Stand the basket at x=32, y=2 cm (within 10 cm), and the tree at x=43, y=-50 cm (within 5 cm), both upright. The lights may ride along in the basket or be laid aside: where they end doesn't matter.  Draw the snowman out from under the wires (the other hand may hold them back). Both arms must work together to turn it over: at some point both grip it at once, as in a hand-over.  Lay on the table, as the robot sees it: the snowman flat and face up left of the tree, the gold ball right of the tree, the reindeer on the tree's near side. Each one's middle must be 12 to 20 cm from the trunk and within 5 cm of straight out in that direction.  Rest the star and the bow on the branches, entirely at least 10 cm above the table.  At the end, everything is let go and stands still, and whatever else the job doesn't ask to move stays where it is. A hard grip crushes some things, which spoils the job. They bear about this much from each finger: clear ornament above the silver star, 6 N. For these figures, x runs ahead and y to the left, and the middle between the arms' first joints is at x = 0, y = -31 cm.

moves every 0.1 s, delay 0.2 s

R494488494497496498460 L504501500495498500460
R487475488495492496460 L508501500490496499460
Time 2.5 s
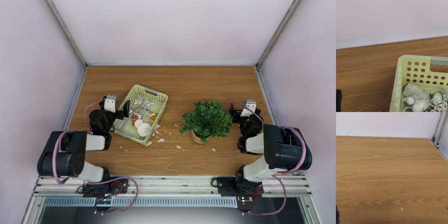C560 R595690372511520597599492490089 L441680375526511596597500474089

R482464484493488494471 L511500500486494499461
R479462483491486493495 L511496503485492499485
R478475484485484493500 L508499504483490499491
R478483484481485493500 L506506503481489499500
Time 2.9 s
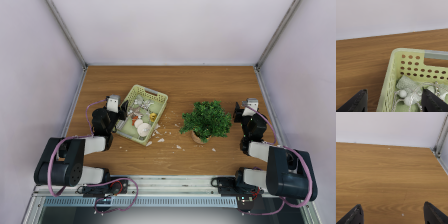C560 R592679368506518598599488496048 L444680374524519595597498475041

R478484481480484493500 L505509501479489499500
R478481479481485493500 L505507500479489499500
R477478479482484493500 L505504500481489499500
R477476478483484493500 L506502499482489498500
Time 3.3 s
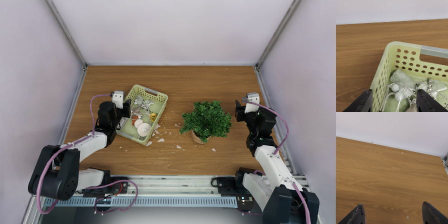C560 R586667364494527596598481511046 L448680374518534592598495482036

R476474477484484492500 L506502498481489498500
R476473476485484492500 L506502498481489499500
R475471474486483492500 L507503499481489499500
R474469473487483493500 L508507497480488499500
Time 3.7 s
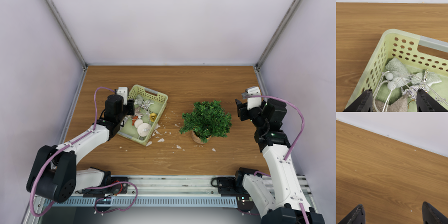C560 R581657359485539591594477526046 L452680374512549586599492491036

R476471474487483493500 L507509496480489500500
R472473472486481492500 L508507495478488500500
R470479470483480491500 L509505495476487500500
R476490475486484493500 L506504495481489500500
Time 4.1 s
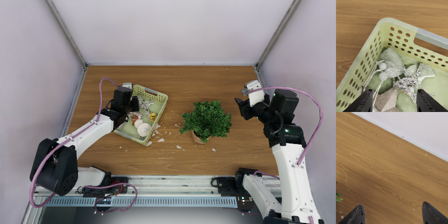C560 R575644353475547585587472541046 L456681375506563577599490500036

R476497472486483493500 L507505493480489500500
R476503468485482492500 L506508490477488500500
R471500466484479491500 L511506492474487500500
R469498466485477490500 L514504492473486500500
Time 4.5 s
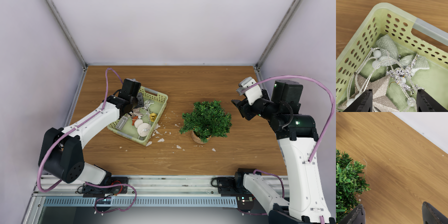C560 R569640348468558575579472555046 L460681375502574567599490509036

R472501466485479490500 L512505487473487500500
R478503468486482490500 L509507484475488501500
R483502472488486491500 L507507482477490501500
R492501480492491493500 L503506483482492501500
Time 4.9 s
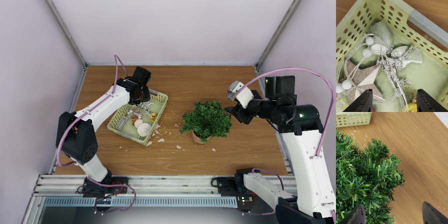C560 R558639338458571556560475576046 L466681377496588547597492523036

R494500484494493494500 L503504484485494500500
R496498486495494495500 L502502486487495500500
R494496488496493496500 L504501489488495500500
R494495488497494496500 L505500492489496500500
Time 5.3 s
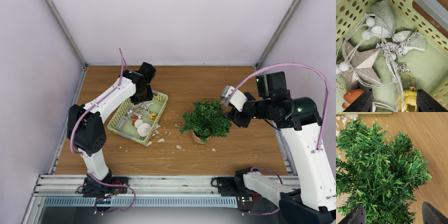C560 R554640333457579544550480584046 L468682375493594533595496530036

R494497489497494496500 L504501491490496500500
R494497489496494496500 L504501491490496500500
R495495490497495497500 L504501491490496500500
R497495492498496497500 L503500492492497501500
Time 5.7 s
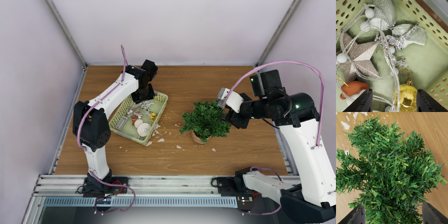C560 R552641331457582538543482588046 L469682375493596526594498534036

R499496494499497498500 L502501491493498501500
R500496495 L500500491495499501500
R501496497 L500499493496499501500
R501495498 L500499495497499501500
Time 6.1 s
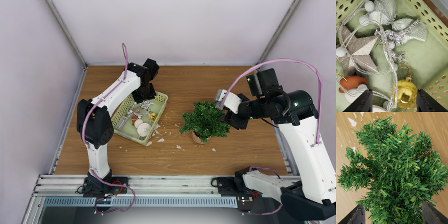C560 R550641329457584535540483590046 L470683374492598521593500536036

R500495498 L501499495497499500500
R500496498 L501500496
R500498499 L500500496
hold
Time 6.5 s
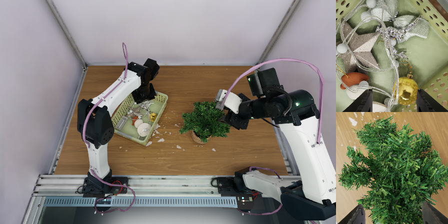C560 R550640329458584535540483590046 L470682373492598519593500536036

hold
hold
hold
hold
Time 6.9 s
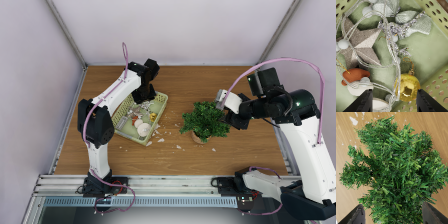C560 R551639328458584534539483590046 L470682372492598517593501537036

R494507507 L499512505
R489515513 L497523508
R486521517 L496532510
R486525518 L496536510
R489522517 L495533510
R492514514501503501500 L495522510
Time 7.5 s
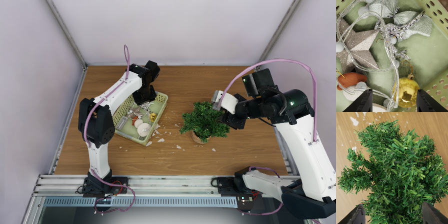C560 R548641329458584534536482591046 L471685373492598517593501537036

R494511512501503502500 L494518509
R494511510500503501500 L494516509
R494514508 L493517507
R494514507 L493518506
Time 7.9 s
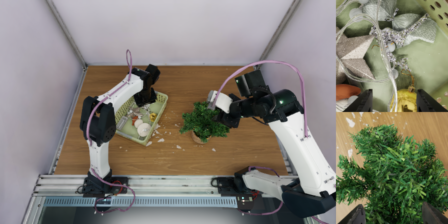C560 R546646332458584534536482591046 L471692374492598517593501537036

R495514508 L492518504
R496514508499503501500 L493517504
R496514507 L492517504
R496512506 L493514504
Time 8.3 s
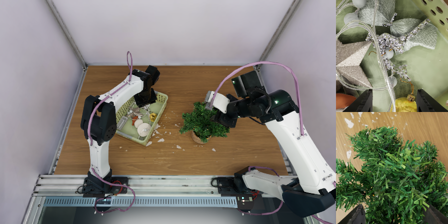C560 R545648334458584534537482591046 L471695376493598518593500537036

R497509505 L493512503
R498508504 L493509502
R499508504 L493508501
R499508503 L493508500
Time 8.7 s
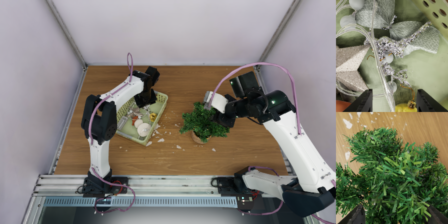C560 R544649335458584534537482591046 L470697377493598518593500537036

R499508503 L493508500
R499507502 L494507500
R499503502 L496503501
hold
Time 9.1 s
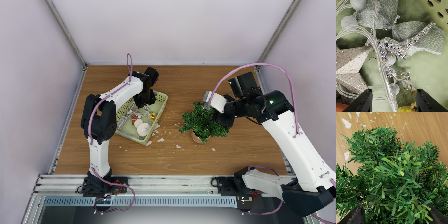C560 R544650335458584534538482591046 L470699377492598518593501537036

hold
hold
hold
hold
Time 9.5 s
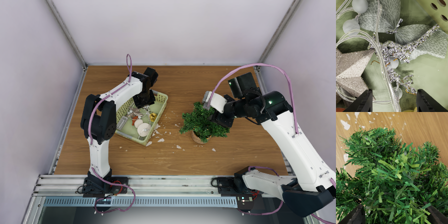C560 R543651336458584534539483590046 L469700377492598518593501536036

R501501499500499500460 L500500499500500500464
R501501499500499500460 L500500499500500500464
R501501500500499500469 L500500499500500500481
R501501499500499500488
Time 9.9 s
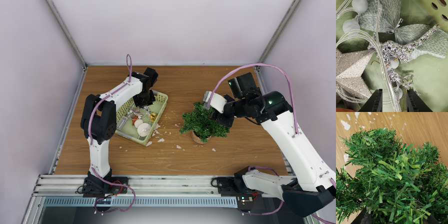C560 R543651336458584534539483590022 L469700377492598518593501536011

R500500499500499500490
R500501499500499500490
R500501499500499500490
hold
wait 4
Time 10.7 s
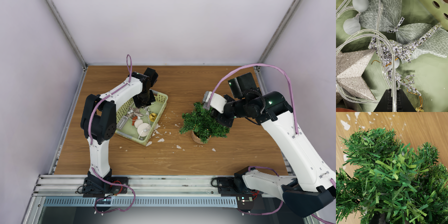C560 R543651336458584534539482590011 L468700377492598517593501536003

hold
hold
hold
hold
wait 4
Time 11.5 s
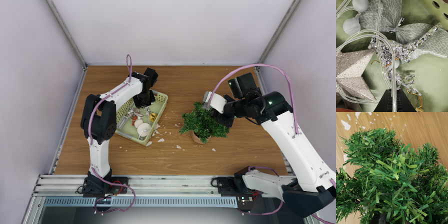C560 R543651336458584534538482591011 L469700377492598517593501536003

R500490500 L500486500503496501499
R500479500 L500473501505493503499
R501468504500502500490 L499460501508489504499
R502458506501504501490 L499448502510487505499
R503456513504508502490 L499442502512486505499
R503456522508511503490 L497441501511486505499
R504463532510517503490 L494444499511485506499
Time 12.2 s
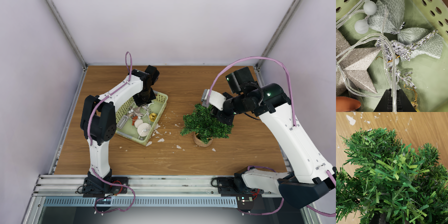C560 R543649335461588528538488592011 L469693377489597521590501543003

R505469538509520503490 L492446498510485506499
R507472544509524503490 L491446497510484507499
R507471549510526503490 L491445498510484507499
R508469551512527503490 L491445500511492507499
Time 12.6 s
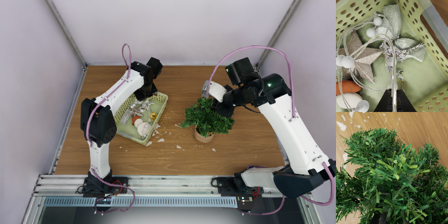C560 R544645341465589531548488587011 L470679378483594529585499553003

R507467553513528503490 L490450501510501508499
R508466554514528503490 L489457503509510510499
R508465555515528503490 L489453506510516510499
R507466543515522504490 L491458506509514508499
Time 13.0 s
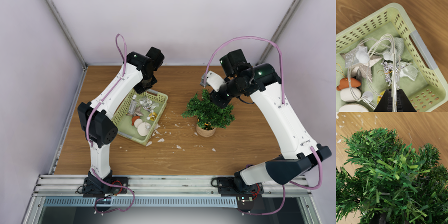C560 R545646352475590535564489576011 L469664379479590538581494558003

R509466542515523503490 L491449508511516507499
R510465543515524503490 L491444510513518507499
R508465538514520503490 L492454508511515507499
R509469540514521502490 L489450508512516507499
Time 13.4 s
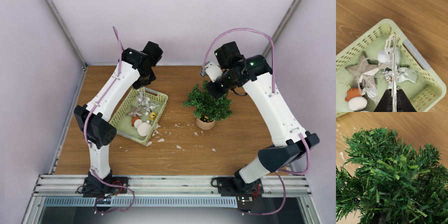C560 R545645362483590539577487562011 L469655381482587546589495545003

R512472538513522501490 L489446511514517506499
R511471532513519501490 L490453511513514505499
R512475530513518501490 L491450511513515504499
R512478525513517501490 L494452510513515503499
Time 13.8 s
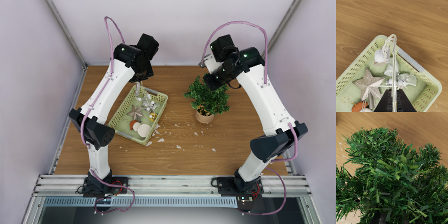C560 R545645371490590542585486550011 L468645383486583554596498529003

R512479525513516501490 L496452512513515502499
R510477523514513501490 L497464509510511502499
R509476523514511501490 L498468508509510501499
R508474522515509501490 L499472508508509501499
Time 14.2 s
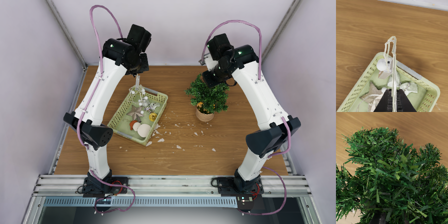C560 R546647374495590542590486542011 L466636385490578562598499518003

R508475522515509501490 L499475508507508501499
R508476521515508500490 L498478508506507501499
R508478521514508500490 L499485508504506502499
R508479520513508500490 L500491508502506503499
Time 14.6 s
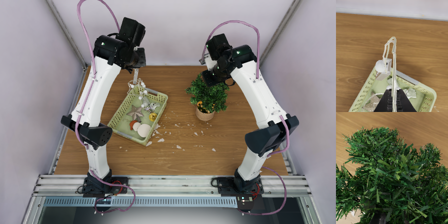C560 R547648376497590543592486537010 L466627386496573569600498508003

R508481519513507500490 L499493508502506503499
R508481519512507500490 L499492508502505502499
R508480518513507499490 L498493506502504501499
R508477517513507500490 L499494506503503501499
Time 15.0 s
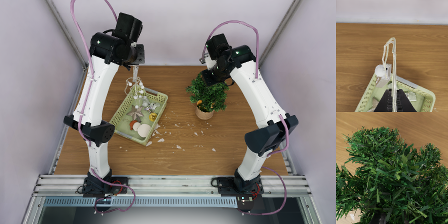C560 R547649377497590544592485535010 L466623387499571570600499502003

R508476517513506500490 L499499504
R507476516513506500490 L499500504
R507476516513506500490 L499489504504500498499
R507477515512505500490 L499487504505500498499
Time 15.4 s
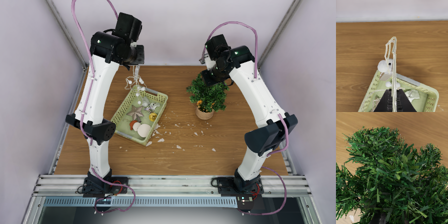C560 R547650377498590544593485534010 L466625388499573569600502499003

R506478512511504500490 L499487504505500498499
R504481507508502500490 L499498504
R502484503506501500490 L500503504
R500487500504500501490 L501503503
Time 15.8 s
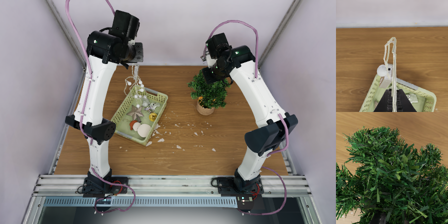C560 R549648381501587550594482529010 L465621388501570572600500499003

R499491499 L501501502
R499494497
R499496497 L500498500
R499497497 L500498500
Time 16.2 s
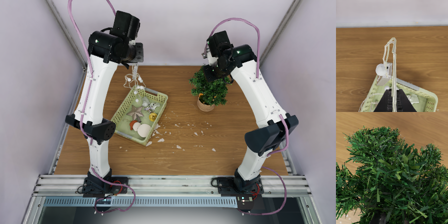C560 R549645382502585553594481528010 L465622389500570571600501499003

R499498497
R499499497
R499500498
R499501498
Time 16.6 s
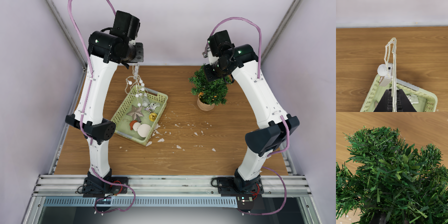C560 R549644382501584554594481527010 L465622389501570571600500499003

R499502498
R499502498
R499502498
R499502499
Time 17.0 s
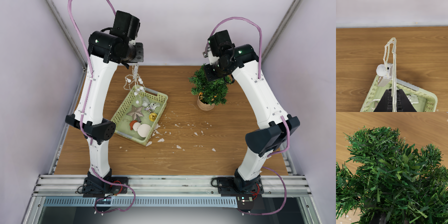C560 R549644382501584554594481527010 L465622389501570571600500499003

R499502499
R499502499
hold
hold
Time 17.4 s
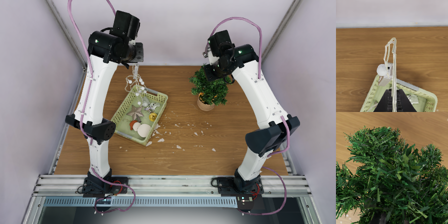C560 R549644382501584554594481527010 L465622389501570572600500499003

hold
hold
hold
hold
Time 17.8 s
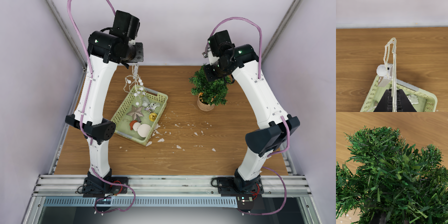C560 R549644382501584554594481528010 L465622389501570572600500499003

hold
hold
hold
hold
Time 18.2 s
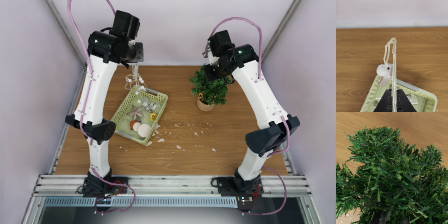C560 R549644382501584553594481528010 L465622389501570572600500499003

hold
hold
hold
hold
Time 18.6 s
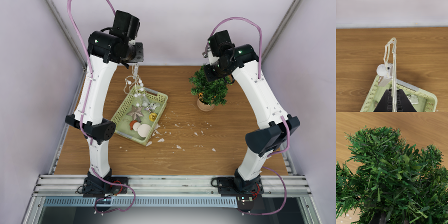C560 R549644382501584553594481528010 L465622389501570572600500499003

hold
hold
hold
hold
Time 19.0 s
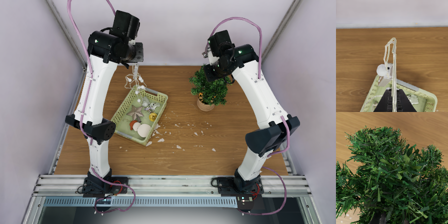C560 R549644382501584553594481528010 L465622389501570572600500499003

hold
hold
hold
hold
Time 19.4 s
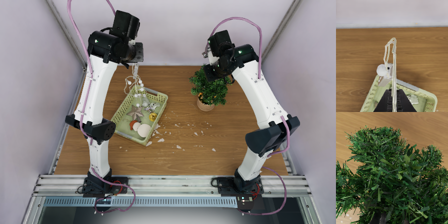C560 R549644382501584553594481528010 L465622389501570572600500499003

hold
hold
hold
hold
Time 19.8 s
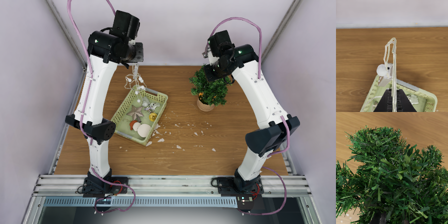C560 R549644381501585553594481528010 L465622389501570572600500499003

hold
hold
hold
hold
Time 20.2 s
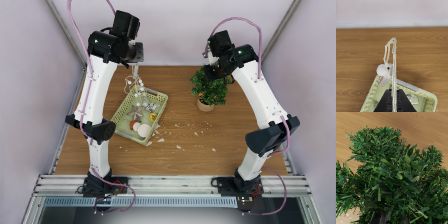C560 R549644381501585553594481528010 L465622389501570572600500499003

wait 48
R500503500 L492500512503500500499
R500507500 L483499524506500500498
R500510500 L475499536509500500499
R500506500 L482495531509500499499
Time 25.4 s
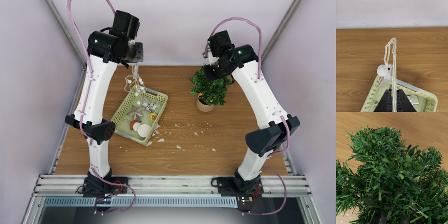C560 R549645381501585553594482528010 L464622390500570572600501499003

R500503501 L487493535511502499499
R499501502 L489492536512503499499
R499502502 L484495542513503499499
L485497534510502500499
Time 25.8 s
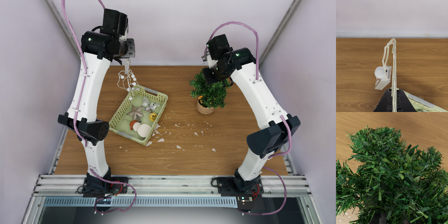C560 R549648381502586552594481528010 L456622398498565576600501502003

R500501501 L486493534511503499499
R500500501 L488491536512504499499
R500501501 L485495543513504499499
L486501537509502500498
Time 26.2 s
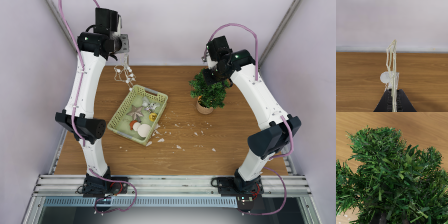C560 R549649381501585552594481528010 L449622407498559581600501502003

R500500500 L487508542508502501498
R500501500 L489513545507503501498
L486511548509504500498
R500500500 L486504540509503500498
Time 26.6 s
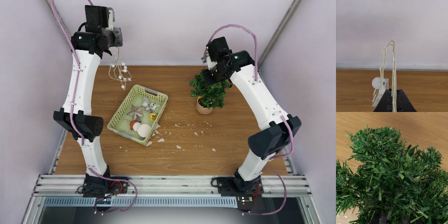C560 R549650381501585553594481528010 L442619415497551586600501503003

R500500500 L488498535510503500498
L494493530510504500498
R500501500 L497493529510504499498
L495498527508503499498
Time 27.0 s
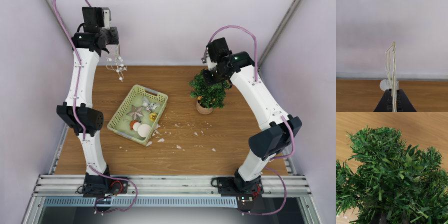C560 R549651381501585553594481528010 L436622424497547588600501503003

L496502524506502500498
R500502500 L497503522505502500498
L499503520505503500498
R500502500 L499502519505503500498
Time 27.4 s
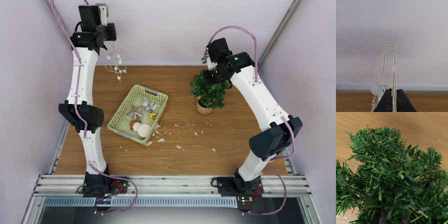C560 R549651381501585553594481528010 L433620429498541591600501502003

R499502500 L498503518504502500498
R499502500 L497503519504502500498
R499502500 L499505516503502500498
R500502501 L501509511
